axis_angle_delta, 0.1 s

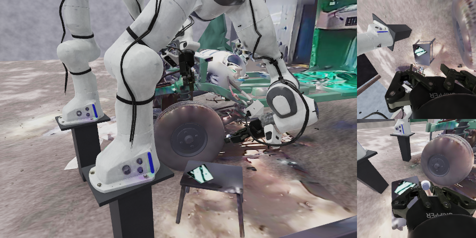R 411 -319 349, -32 78 -54, 93 37 -1, 30. L 367 -92 530, -24 -47 -85, 75 46 -47, 88. Camera -251 -892 761, 54 77 -35, 82 -57 0

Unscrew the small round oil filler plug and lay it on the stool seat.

right position: -0.3 -1.9 -4.0; rotation: -0.59 -0.49 0.64 4.8; gripper: 0.0
left position: -1.7 -0.6 -2.6; rotation: 0.68 -0.56 -0.48 7.2; gripper: 8.8
